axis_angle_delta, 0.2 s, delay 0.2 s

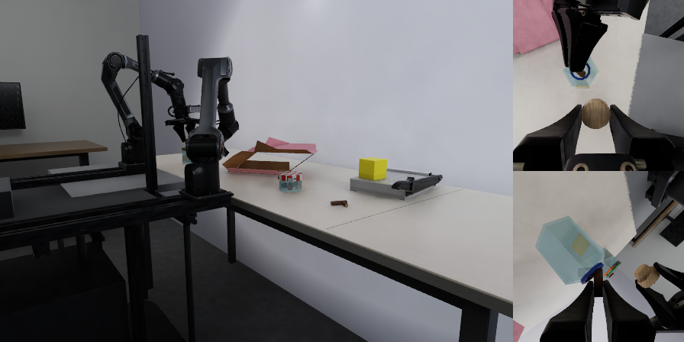R 228 130 96, 5 88 -47, -64 39 66, 11. L 185 199 139, 5 -34 -94, -99 -15 0, 33. Camera -471 -1174 271, 58 79 -18, 80 -60 -1

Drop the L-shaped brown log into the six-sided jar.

right position: -0.1 -0.2 -0.1; rotation: -0.55 -0.83 -0.08 5.6; gripper: 0.1
left position: 0.0 0.0 0.0; gripper: 0.0
